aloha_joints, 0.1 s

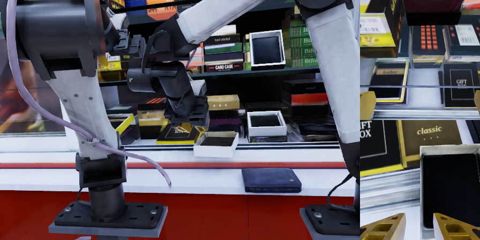R joints 73 106 82 -62 40 82, 205 80 100, 62 -14 -77, -19 -98 2, 25. L joints 19 53 65 -49 16 10, 276 275 280, 82 -1 -57, 0 -100 0, 94. Camera -409 8 257, 96 17 -21, 15 -99 -8
[0.328, 0.917, 1.140, -0.852, 0.280, 0.183, 1.00, 1.274, 1.857, 1.434, -1.088, 0.694, 1.437, 0.27]

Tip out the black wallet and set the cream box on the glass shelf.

[0.328, 0.917, 1.140, -0.852, 0.280, 0.183, 1.00, 1.255, 1.894, 1.395, -0.993, 0.711, 1.398, 0.26]
